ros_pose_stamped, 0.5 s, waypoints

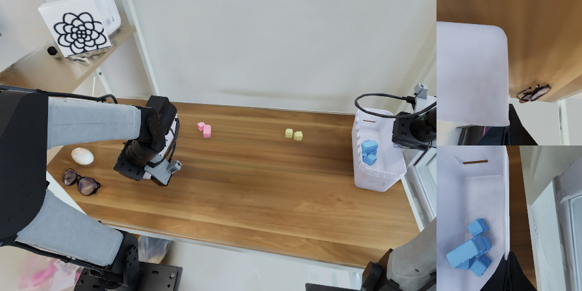R 367 -363 81, 43 5 -90, -17 -98 -13, 1. L 248 310 68, 21 63 -75, -98 14 -16, 1. Camera -111 -11 550, 67 15 -73, 14 -99 -7
right_pose: {position: {x: 0.3668, y: -0.3631, z: 0.0807}, orientation: {x: -0.970, y: 0.098, z: -0.216, w: 0.046}}
right_gripper: {position: 0.0014}
left_pose: {position: {x: 0.2480, y: 0.3101, z: 0.0683}, orientation: {x: -0.632, y: 0.689, z: 0.170, w: 0.311}}
left_gripper: {position: 0.0011}

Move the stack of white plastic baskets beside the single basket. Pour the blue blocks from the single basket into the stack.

right_pose: {position: {x: 0.3672, y: -0.3645, z: 0.1169}, orientation: {x: -0.972, y: 0.094, z: -0.213, w: 0.041}}
right_gripper: {position: 0.0000}
left_pose: {position: {x: 0.2483, y: 0.3102, z: 0.0992}, orientation: {x: -0.633, y: 0.691, z: 0.175, w: 0.302}}
left_gripper: {position: 0.0000}
